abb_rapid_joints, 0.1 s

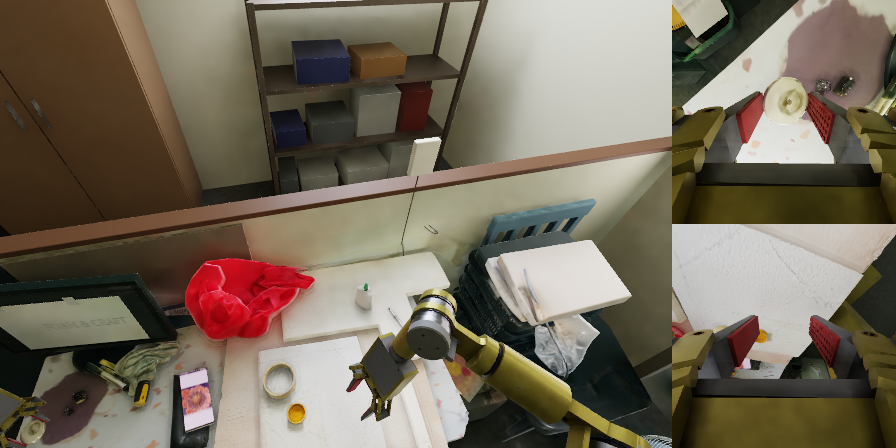R joints -79 94 -149 93 26 -91 -56, 290 -59 171, -18 33 -93, -88 -48 0, 57. L joints -86 -77 58 -84 -13 88 -39, 231 721 75, -1 0 -100, 95 -32 -1, 49. Torso joints 375. Base. Camera 67 4 982, 70 0 -72, 2 -100 2
T_ROB_R: MoveAbsJ [-78.9,94.2,-148.7,93.2,26.3,-90.5,-56.2], vmax, fine, tool0;
T_ROB_R: g_MoveTo 56.6;
T_ROB_L: MoveAbsJ [-86.0,-76.7,57.8,-83.9,-13.1,88.2,-38.6], vmax, fine, tool0;
T_ROB_L: g_MoveTo 48.9;
Set_torso [374.9];
Set_base [0.0,0.0,0.0];

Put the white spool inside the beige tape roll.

T_ROB_R: g_MoveTo 58.3;
T_ROB_L: MoveAbsJ [-85.6,-80.3,58.9,-93.6,-10.5,95.2,-41.3], vmax, fine, tool0;
T_ROB_L: g_MoveTo 43.7;
